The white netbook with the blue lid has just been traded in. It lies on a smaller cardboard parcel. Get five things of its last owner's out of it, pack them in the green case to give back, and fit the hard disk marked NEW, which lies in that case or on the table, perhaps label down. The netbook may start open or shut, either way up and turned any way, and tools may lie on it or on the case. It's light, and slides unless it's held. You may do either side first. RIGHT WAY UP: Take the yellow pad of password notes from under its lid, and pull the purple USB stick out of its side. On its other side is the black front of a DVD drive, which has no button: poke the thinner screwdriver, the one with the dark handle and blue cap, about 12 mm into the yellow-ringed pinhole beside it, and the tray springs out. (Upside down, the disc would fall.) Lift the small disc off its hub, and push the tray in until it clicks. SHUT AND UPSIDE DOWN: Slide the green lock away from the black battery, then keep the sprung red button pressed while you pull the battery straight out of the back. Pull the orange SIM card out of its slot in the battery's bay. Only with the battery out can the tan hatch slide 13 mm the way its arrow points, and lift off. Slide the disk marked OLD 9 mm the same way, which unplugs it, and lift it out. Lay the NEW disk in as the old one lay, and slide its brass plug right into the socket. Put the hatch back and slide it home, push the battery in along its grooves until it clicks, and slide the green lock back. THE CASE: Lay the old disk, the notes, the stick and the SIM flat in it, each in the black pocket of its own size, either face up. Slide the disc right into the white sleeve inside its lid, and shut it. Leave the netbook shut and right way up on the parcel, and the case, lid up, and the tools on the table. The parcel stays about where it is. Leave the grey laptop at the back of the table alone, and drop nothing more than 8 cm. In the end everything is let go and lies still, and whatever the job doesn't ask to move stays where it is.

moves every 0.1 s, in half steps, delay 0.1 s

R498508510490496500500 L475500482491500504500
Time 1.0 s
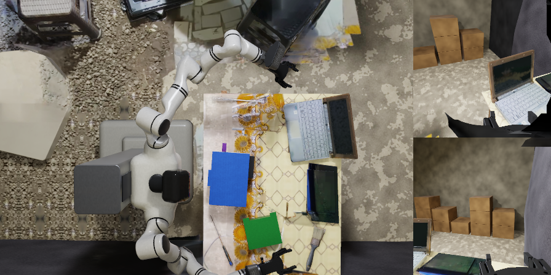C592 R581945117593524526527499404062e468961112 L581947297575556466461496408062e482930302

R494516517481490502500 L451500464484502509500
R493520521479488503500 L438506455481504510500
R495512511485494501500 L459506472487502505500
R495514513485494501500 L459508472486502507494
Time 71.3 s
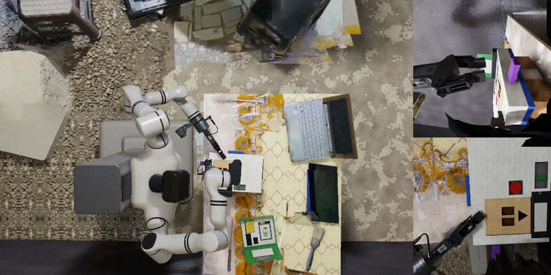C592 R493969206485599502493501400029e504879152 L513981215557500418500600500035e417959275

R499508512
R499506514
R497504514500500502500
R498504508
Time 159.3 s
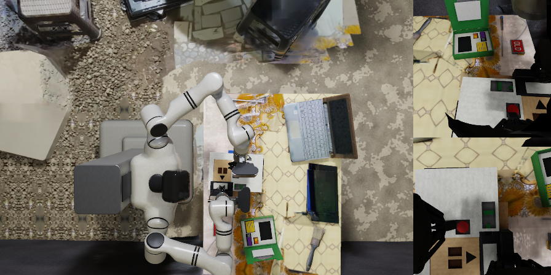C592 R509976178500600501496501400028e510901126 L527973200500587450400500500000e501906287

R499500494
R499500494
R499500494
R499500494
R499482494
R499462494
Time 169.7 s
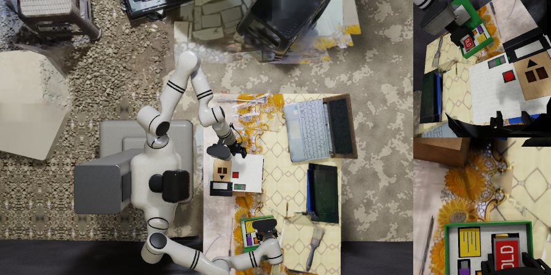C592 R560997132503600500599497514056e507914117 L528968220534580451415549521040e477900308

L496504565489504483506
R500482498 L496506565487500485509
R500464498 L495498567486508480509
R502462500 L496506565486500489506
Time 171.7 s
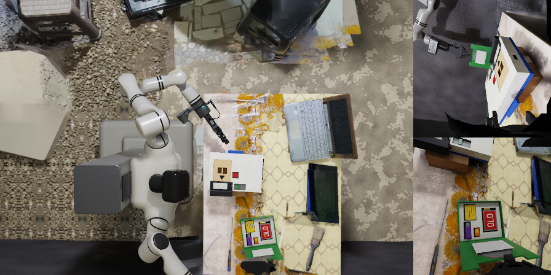C592 R556959111522596518596476510000e489900092 L514977231558516420484598508055e415952285

R499502485 L490506479494500492500e497522460
R500502484 L490508479494500488500
R500504482 L487510476494500488500
R501504486 L490506481494500492500
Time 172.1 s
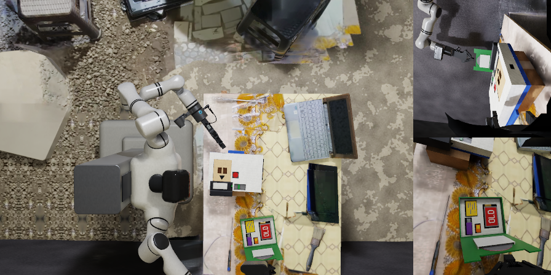C592 R556959108522596518597476510000e489900091 L511979227559508420492600504055e415956277

R501502488 L493504486495500495500
R500502490 L494504488495500493500
R501502488 L494504488497500493500
R501502488 L495504487497500495500
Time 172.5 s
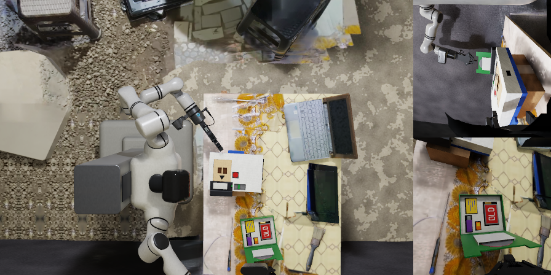C592 R556960106522596518597476510000e489900091 L509980224559503419498600502055e415958273

R500502490 L495504487497500495500
R499500494 L495502493e499498504
R501500496 Le498496510
L501502504
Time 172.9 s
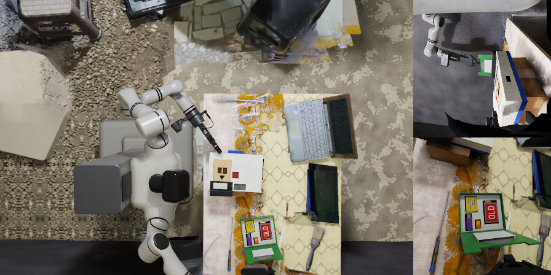C592 R556960105522596518597476510000e489900091 L508980221558500419501600500055e415959272

hold
hold
hold
R500526508 L510502492
R498554516 L519504480500504500500
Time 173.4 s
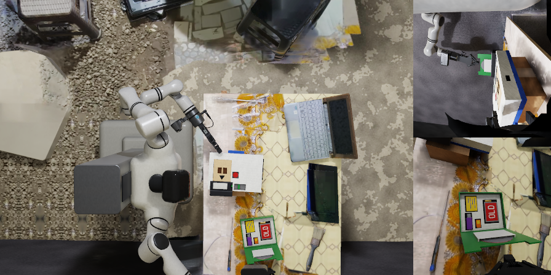C592 R556960104522596518597476509000e489900091 L508981222558500419500600500055e415958273

R493540521 L520500476
R493510523 L517498477
R495494530 L515498479
R494494534 L515496479
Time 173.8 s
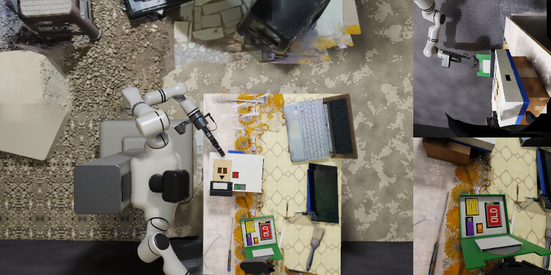C592 R556966109522596517597476509000e488904090 L512982218557501418500600501055e418960273

R493496541 L509498486498500500467e502498509
R493498548 L504496493498500500467e499494514
R492500554 L502500502500498500477
R492504554 L502500502502498500487
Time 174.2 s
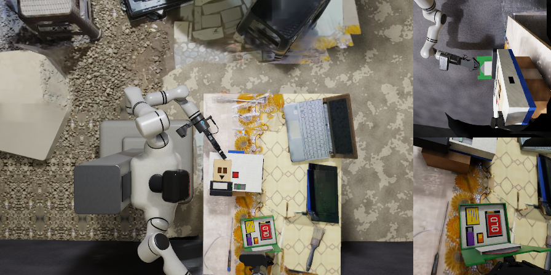C592 R554965117522596517597476509000e488905090 L513981215557499418500600499035e418960274

R492510554 L502500502502500500487
R492516552 L502500502500500500487
R492522552 L502492502
R492526552 L502480502
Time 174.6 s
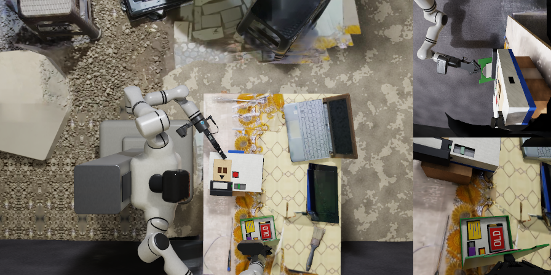C592 R553967126522596518597476509000e490906091 L513981215557500418500600500035e418960274

R492532552 L503456505e490484524
R493536550 L503434505498504498490e491480531
R495536540 L504422511498508498490
R495534532 L507424516500512498490
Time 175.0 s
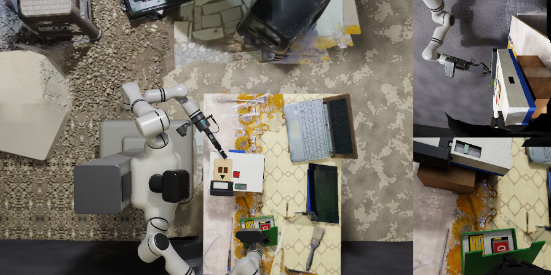C592 R552974136522596518597476509000e492911094 L514973216556501417499600500035e417957279

R497532524e504532509 L505428515499514496490
R495536521e502534509 L505428515499514496490
R494540519 L505424515498514498490
R494538517 L505426515498514498490
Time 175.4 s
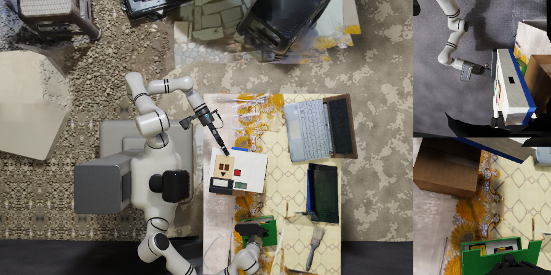C592 R552980141523596518596475509000e493916096 L516962220550501414499600501035e421954288

R495536513 L503428515500514498490
R495534511 L503424515500516498490
R496532509 L503428513498514498490e543482535
R496530507 L501458506481508539490e523482524
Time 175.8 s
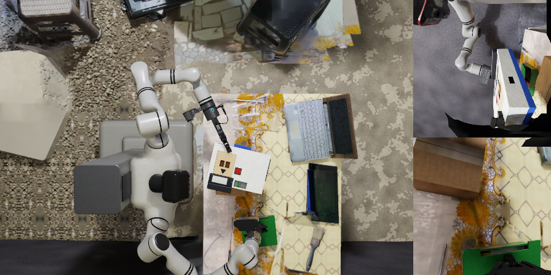C592 R551988144522596518597476510000e493920097 L517946224541501409499600501035e429948299

R497528505 L498484500463502580490
R498522502 L500492500458500593490
R498516502 L502490502458500595490
R498514500 L500492502458500595490
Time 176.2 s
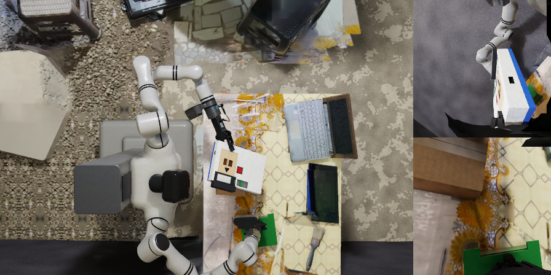C592 R551992145522596518596476510000e493923097 L517944225539501408446581478035e431942304

R498514500 L502492500458500593490e503464521
R496510499 L502492500458500593490e506466520
R496504499 L500490500458500593490
R487476493502500502514 L500492500461500592490
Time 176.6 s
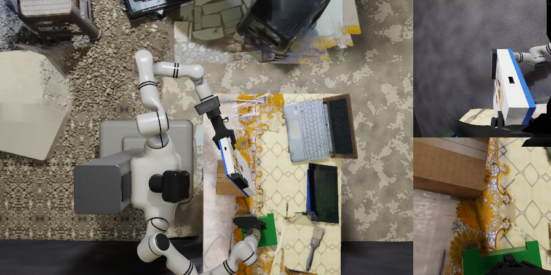C592 R551993145523596518596475510000e492923097 L517944225539500408409516461035e433934309

R478448487502500502510 L500490500462500588490
R485456486500500500508 L498490498475502554490
R481460485498500500517 L498490498475502558490e508482508
R471450483500500500517 L498490498462500586490e512474509
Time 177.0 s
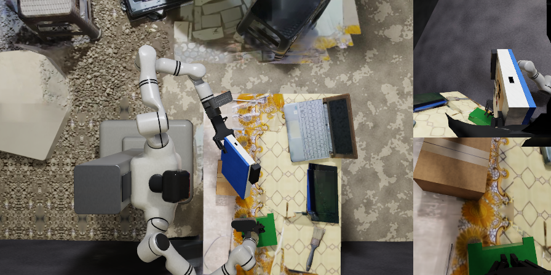C592 R548986143522596518597476510013e491920094 L517944225539501408418456464035e435926313

R468440476500502500529 L498490498458500593490
R465442474500502500520 L498488498456500593490
R465442476500500500530 L500488498458500593490
R465444474498500502520 L502490498458500595490
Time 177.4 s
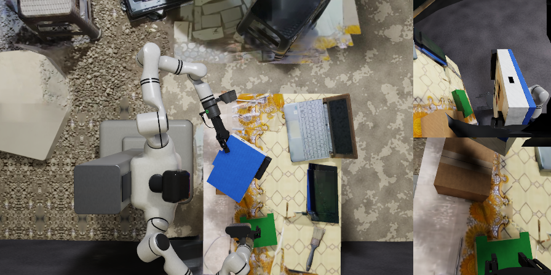C592 R541974140522596519596475510046e488914090 L517944225540501408469406485035e438920315

R479466483498502502512 L489512483474492551490
R494490492 L478534468491482510490
Re500510500 L474538463496482501490
L477538464496480501490
